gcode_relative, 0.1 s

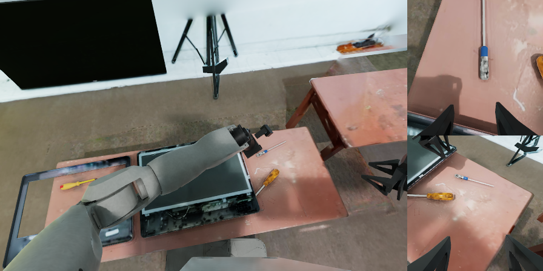R 374 -486 253, 56 58 -59, 72 -69 0, 55. L 533 -152 100, 22 -46 -86, -90 -44 1, 42. Base. Camera 162 62 898, 47 0 -88, 0 -100 0

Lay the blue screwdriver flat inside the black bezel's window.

T1 G91 G1 X0.0 Y0.0 Z0.0 A0.0 B0.0 C0.0 S55.4
T2 G91 G1 X2.4 Y-18.8 Z-11.6 A0.0 B0.0 C0.0 S42.1
